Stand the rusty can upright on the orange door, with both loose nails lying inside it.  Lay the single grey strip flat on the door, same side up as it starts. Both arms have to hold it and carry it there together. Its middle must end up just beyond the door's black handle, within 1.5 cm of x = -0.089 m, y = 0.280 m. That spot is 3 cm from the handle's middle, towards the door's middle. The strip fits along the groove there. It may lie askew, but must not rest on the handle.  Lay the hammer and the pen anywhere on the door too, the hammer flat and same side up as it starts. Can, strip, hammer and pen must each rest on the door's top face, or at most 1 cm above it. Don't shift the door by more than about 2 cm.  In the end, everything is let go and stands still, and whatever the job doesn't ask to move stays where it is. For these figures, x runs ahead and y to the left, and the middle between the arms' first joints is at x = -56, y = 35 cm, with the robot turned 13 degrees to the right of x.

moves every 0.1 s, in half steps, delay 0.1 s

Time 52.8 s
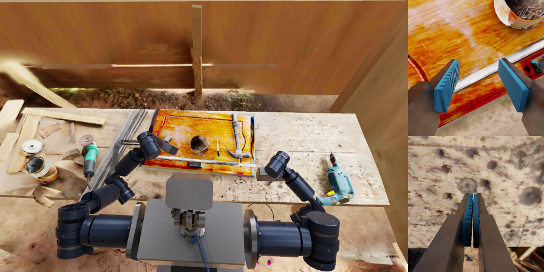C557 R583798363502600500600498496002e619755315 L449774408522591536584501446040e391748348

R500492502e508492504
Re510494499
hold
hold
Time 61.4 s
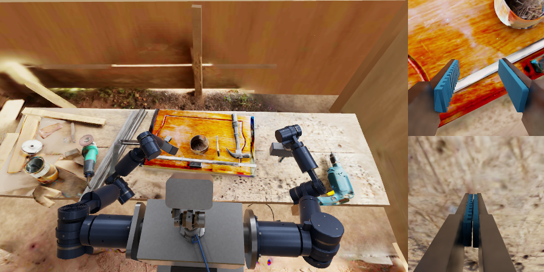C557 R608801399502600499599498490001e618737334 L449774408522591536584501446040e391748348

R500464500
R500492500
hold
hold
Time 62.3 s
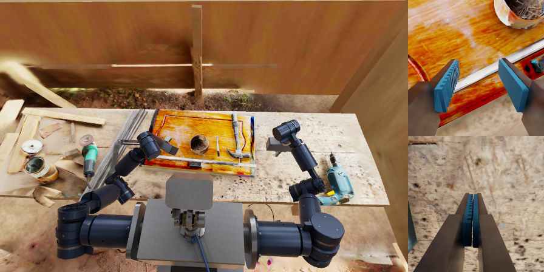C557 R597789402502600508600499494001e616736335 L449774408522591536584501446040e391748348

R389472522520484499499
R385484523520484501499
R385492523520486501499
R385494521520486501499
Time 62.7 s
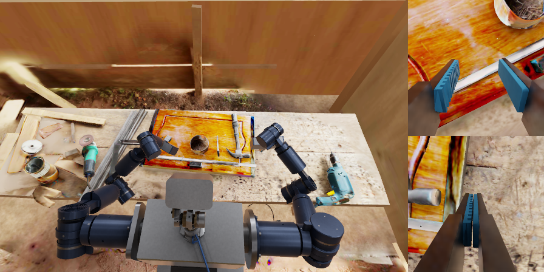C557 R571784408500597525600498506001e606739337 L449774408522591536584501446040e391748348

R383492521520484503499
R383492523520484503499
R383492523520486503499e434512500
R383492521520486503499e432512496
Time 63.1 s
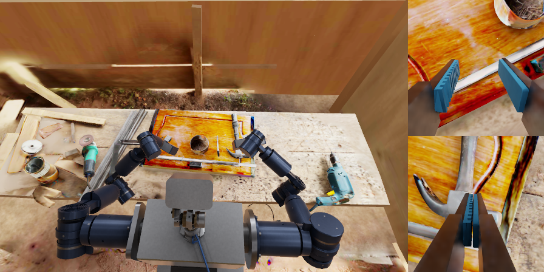C557 R545781413494591540599499517001e594741338 L449774408522591536584501446040e391748348

R383492521518486503499
R381492521518484505499
R381492521520484507499
R383492521520486507499
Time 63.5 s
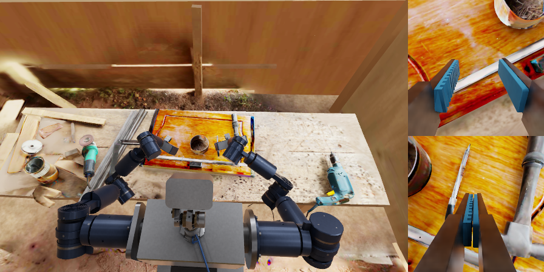C557 R523780417487585551596499526001e582742338 L449774408522591536584501446040e391748348

R383492521518486505499
R387504523516488505499
R387516525514490505499e427486488
R423540522506494502499
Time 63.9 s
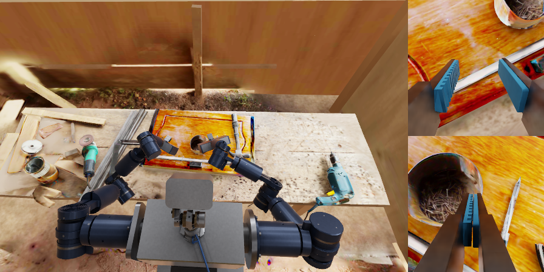C557 R498782422479578560594499535001e570740336 L449774408522591536584501446040e391748348

R453558517
R477548511
R494536508
R498518504
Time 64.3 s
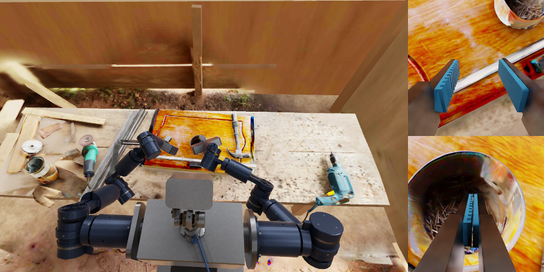C557 R489792426478576561593498536001e560738334 L449774408522591536584501446040e391748348

R500504500
hold
hold
hold
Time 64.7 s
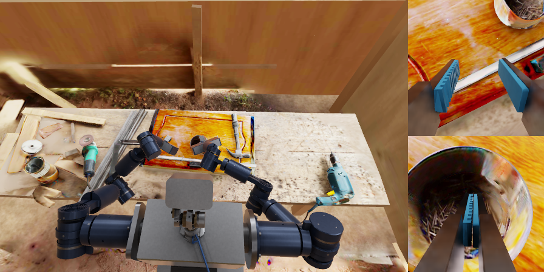C557 R490793426478576561593498536001e560738334 L449774408522591536584501446040e391748348

hold
R500500500500500500529
R498500500500500500529
R500500500500500500515
hold
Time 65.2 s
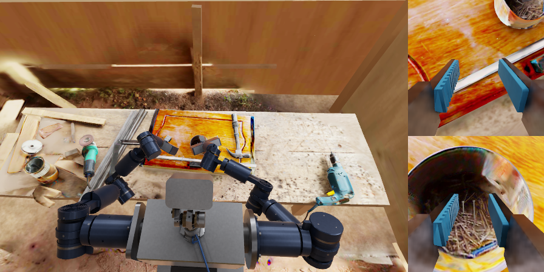C557 R489792426478576561593498536030e560738334 L449774408522591536584501446040e391748348

hold
hold
R502478494
R505456488
R514442467
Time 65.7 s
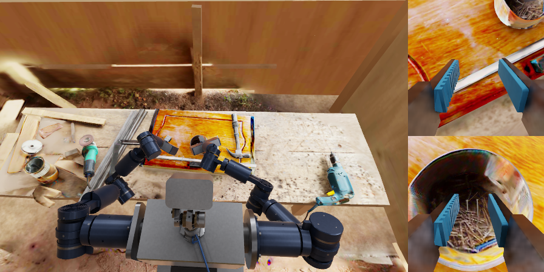C557 R489790424477576560593498537029e561739334 L449774408522591536584501446040e391748348

R523436449
R528446438
R532458430
R527472440
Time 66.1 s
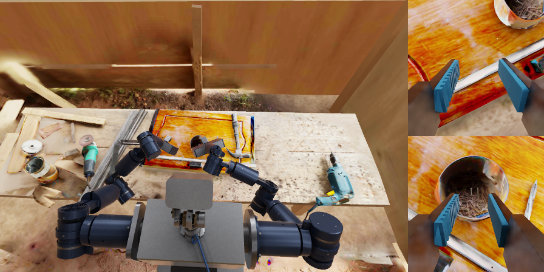C557 R493776413477576561593499537029e567742334 L449774408522591536584501446040e391748348

R521482455
R509490477e516504499
R502500496e510498503
hold
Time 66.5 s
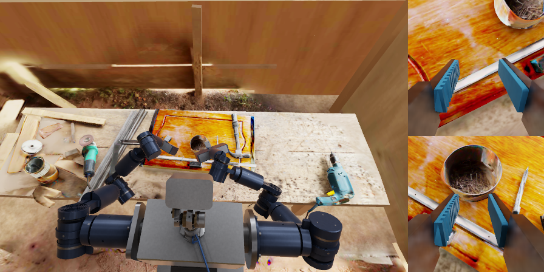C557 R497773405477576560593499537029e571746332 L449774408522591536584501446040e391748348

hold
hold
hold
hold
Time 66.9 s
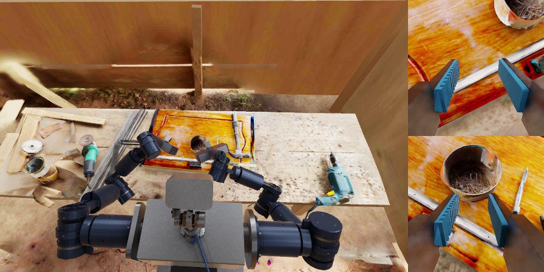C557 R497773405477576560593499537029e571746332 L449774408522591536584501446040e391748348

hold
hold
hold
hold
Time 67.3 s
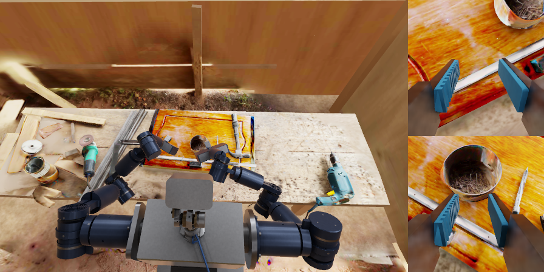C557 R497773405477576560593499537029e571746332 L449774408522591536584501446040e391748348

hold
hold
hold
hold
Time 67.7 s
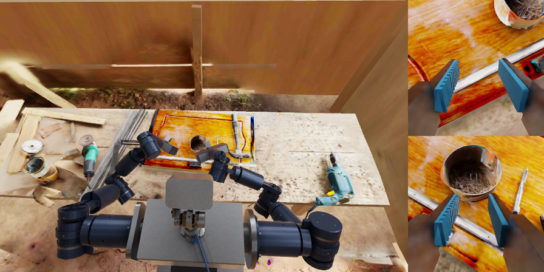C557 R497773405477576560593499537029e571746332 L449774408522591536584501446040e391748348

done
